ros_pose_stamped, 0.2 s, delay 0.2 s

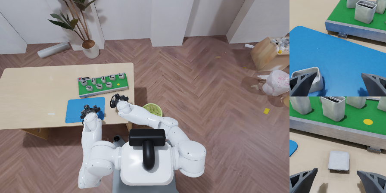R 498 232 57, 68 37 -64, 48 -88 0, 57. L 399 437 81, 66 39 -65, 51 -86 -1, 64. Camera -83 3 1227, 46 1 -89, 0 -100 -1
right_pose: {position: {x: 0.4980, y: 0.2324, z: 0.0571}, orientation: {x: -0.877, y: -0.225, z: -0.412, w: 0.105}}
right_gripper: {position: 0.0573}
left_pose: {position: {x: 0.3988, y: 0.4366, z: 0.0809}, orientation: {x: -0.876, y: -0.236, z: -0.406, w: 0.113}}
left_gripper: {position: 0.0639}

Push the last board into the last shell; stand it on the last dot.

right_pose: {position: {x: 0.4997, y: 0.2338, z: 0.0590}, orientation: {x: -0.875, y: -0.227, z: -0.415, w: 0.105}}
right_gripper: {position: 0.0578}
left_pose: {position: {x: 0.3533, y: 0.4588, z: 0.0755}, orientation: {x: -0.837, y: -0.350, z: -0.388, w: 0.163}}
left_gripper: {position: 0.0653}
